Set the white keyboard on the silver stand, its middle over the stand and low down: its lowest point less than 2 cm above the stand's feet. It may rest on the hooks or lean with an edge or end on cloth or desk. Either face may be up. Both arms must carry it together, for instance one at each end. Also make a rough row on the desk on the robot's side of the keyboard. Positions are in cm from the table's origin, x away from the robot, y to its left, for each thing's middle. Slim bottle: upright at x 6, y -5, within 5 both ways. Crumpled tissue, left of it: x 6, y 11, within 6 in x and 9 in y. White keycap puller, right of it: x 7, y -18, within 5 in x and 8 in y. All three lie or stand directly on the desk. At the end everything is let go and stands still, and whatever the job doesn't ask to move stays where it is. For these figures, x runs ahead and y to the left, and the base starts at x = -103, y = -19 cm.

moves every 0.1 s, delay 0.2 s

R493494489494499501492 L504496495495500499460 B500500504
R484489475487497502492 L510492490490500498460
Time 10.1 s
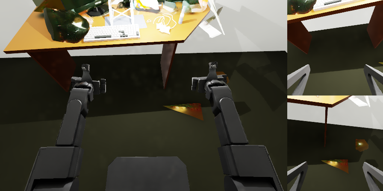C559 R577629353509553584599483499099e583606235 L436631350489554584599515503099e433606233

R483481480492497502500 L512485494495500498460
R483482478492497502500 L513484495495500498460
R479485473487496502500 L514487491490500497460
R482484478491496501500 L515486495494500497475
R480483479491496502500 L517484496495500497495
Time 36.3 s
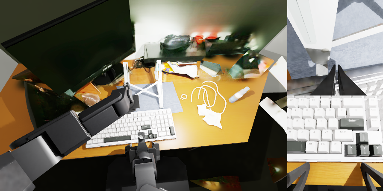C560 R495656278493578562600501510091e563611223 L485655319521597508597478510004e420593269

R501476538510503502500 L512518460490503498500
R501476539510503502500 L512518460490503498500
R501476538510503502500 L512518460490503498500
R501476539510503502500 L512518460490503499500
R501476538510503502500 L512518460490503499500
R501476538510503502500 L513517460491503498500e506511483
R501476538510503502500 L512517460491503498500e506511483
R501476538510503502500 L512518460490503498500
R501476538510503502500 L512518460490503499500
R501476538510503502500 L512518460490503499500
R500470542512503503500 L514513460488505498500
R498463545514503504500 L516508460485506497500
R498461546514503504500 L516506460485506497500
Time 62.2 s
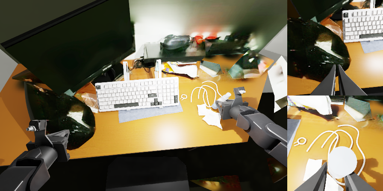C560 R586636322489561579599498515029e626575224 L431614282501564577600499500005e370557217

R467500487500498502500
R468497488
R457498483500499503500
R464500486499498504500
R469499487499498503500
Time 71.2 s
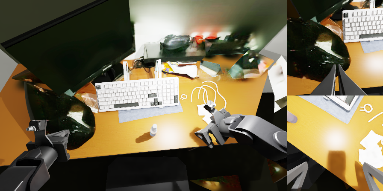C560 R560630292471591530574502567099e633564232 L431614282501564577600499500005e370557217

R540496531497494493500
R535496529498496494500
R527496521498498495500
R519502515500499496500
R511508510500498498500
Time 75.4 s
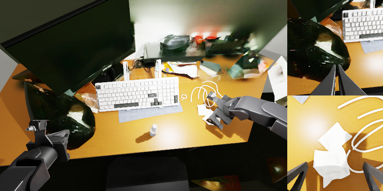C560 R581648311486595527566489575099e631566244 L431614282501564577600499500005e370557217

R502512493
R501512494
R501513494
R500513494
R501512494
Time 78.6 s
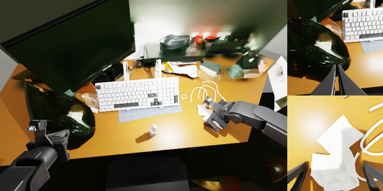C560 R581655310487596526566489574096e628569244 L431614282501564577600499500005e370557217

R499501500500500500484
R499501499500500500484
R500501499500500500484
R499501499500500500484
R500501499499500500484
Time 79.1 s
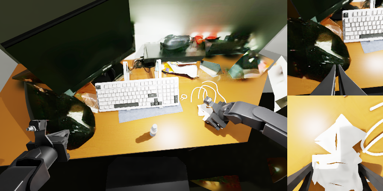C560 R581656310487596526566489574073e628570244 L431614282501564577600499500005e370557217

R499501498499500500484
R500501499500500500484
R499501499500500500492
R500501498499500500484
R502502498499500500484
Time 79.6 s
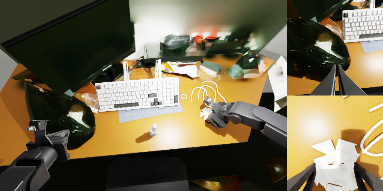C560 R580655310486595527566489574060e628570244 L431614282501564577600499500005e370557217

R502503498499501500484
R504505496498501499484
R505507495498501499484
R507508494498501498484
R508510491497502498484
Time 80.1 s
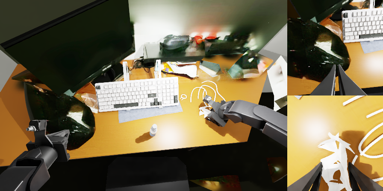C560 R579653312484595528565488575040e628570244 L431614282501564577600499500005e370557217

R506508492497501498484
R505507492497501499484
R504506492497501499484
R504506492498500499485
R504506493498500499492
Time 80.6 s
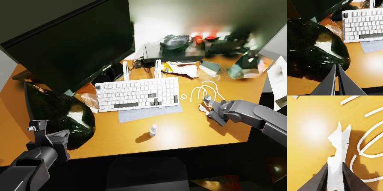C560 R580654312486595528566488574024e628570244 L431614282501564577600499500005e370557217

R504506492497500499492
R504506492497501499492
R504502493498500499506
R504497492
R504489492
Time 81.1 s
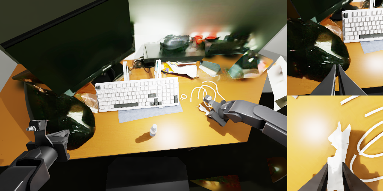C560 R580654312486595528566488574024e628569244 L431614282501564577600499500005e370557217

R501482493
R503475497
R501469503
R501476506
R501486505
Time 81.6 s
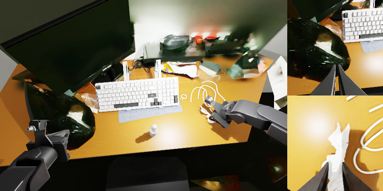C560 R580648308487596523566491575024e630567243 L431614282501564577600499500005e370557217

R501492504
R501492504
R501492504
R501492504
R502493504
R502496502
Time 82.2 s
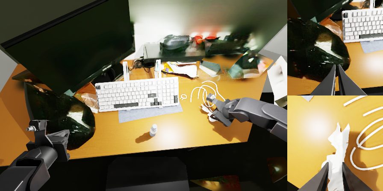C560 R580646308486596525565490575023e631565242 L431614282501564577600499500005e370557217

R500498501
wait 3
R489485498
R478470496499499501500
R465457495501496502500
R463454495501496502500
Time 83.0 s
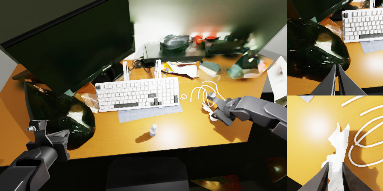C560 R577641307487597523566491574023e632564243 L431614282501564577600499500005e370557217

R459450497502495503500
R460450499503495502500
R457452497502495503500
R453453496502495504500
R447458495502495505500
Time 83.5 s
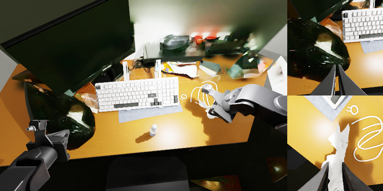C560 R563619303488597520563491577023e630565247 L431614282501564577600499500005e370557217

R444463494502494504500e478514537
R447475493501494504500e477509541
R454485491501493502500
R458492490499494502500
R471495494500494501500e488487536
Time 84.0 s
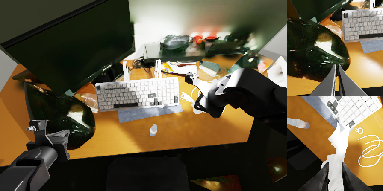C560 R542604300484597520560494579023e622569261 L431614282501564577600499500005e370557217

R472497494501495501500e484491533
R468501491499496500500
R457500489499494501500
R468498494500495502500e476492535
R473498495501495500500e476491531
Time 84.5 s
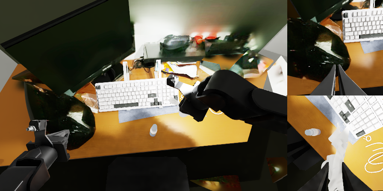C560 R526603297481597517557497582023e613566277 L431614282501564577600499500005e370557217

R472500493500496499500
R458501490500494501500
R470501494500496501500e469491530
R475501498501497499500e470488527
R473503497500497498500
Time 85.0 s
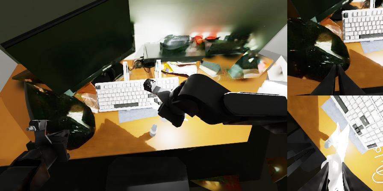C560 R511601293477596515552499586023e598566291 L431614282501564577600499500005e370557217

R458503492499495500500
R472502496500497500500e466493521
R475504499501497499500e468488520
R473505499501497498500
R460506493500496500500
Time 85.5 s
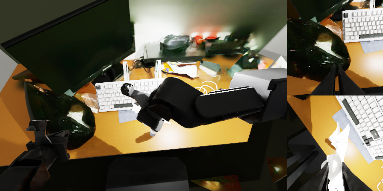C560 R500602291478596514549499587023e582563301 L431614282501564577600499500005e370557217

R472505495e466492514
R479514497500498499500e471490512
R477519500502497497500
R469524497500498498500
R471530494
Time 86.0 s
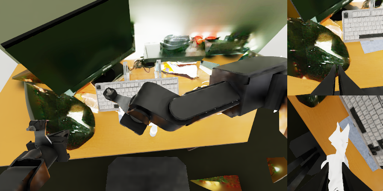C560 R487605289476596513546500589023e569561306 L431614282501564577600499500005e370557217

R482539494498499498500e477508498
R488543496499499497500e481506498
R492525501502499497500
R492524502
R491533498
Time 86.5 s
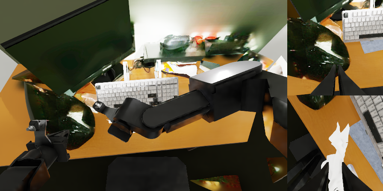C560 R477619287476597510544501590023e559566305 L431614282501564577600499500005e370557217

R492544495
R495529497
R495527500500499498500
R490532499
R493539498
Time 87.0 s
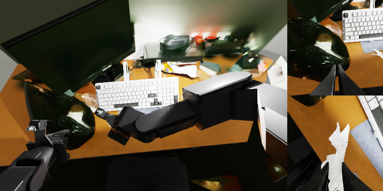C560 R474631286475596510542501591023e557572301 L431614282501564577600499500005e370557217

R496529495
R497522498
R495520500
R497522496
R498520495
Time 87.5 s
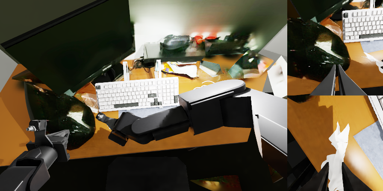C560 R472643287475596511543501590023e555576298 L431614282501564577600499500005e370557217

R498515496
R497512497
R497511497
R497512496
R498512496
